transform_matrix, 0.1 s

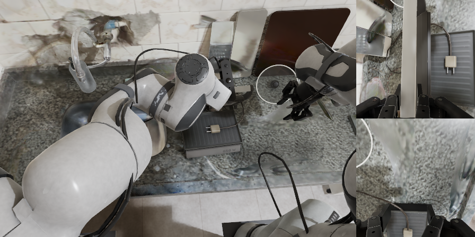R 430 -458 191, -1 27 -96, -99 -10 -2, 61. L 481 -164 256, 37 -20 -91, -93 -7 -36, 26. Camera 40 -44 973, 44 -3 -90, -7 -100 0
right matrix: 0.100 -0.995 -0.006 0.430 -0.959 -0.098 0.267 -0.458 -0.266 -0.021 -0.964 0.191; gripper: 0.061
left matrix: -0.008 -0.928 0.371 0.481 -0.976 -0.073 -0.203 -0.164 0.216 -0.364 -0.906 0.256; gripper: 0.026

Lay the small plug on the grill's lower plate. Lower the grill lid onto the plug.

right gripper: 0.060
left matrix: -0.037 -0.906 0.422 0.423 -0.975 -0.059 -0.213 -0.156 0.217 -0.420 -0.881 0.232
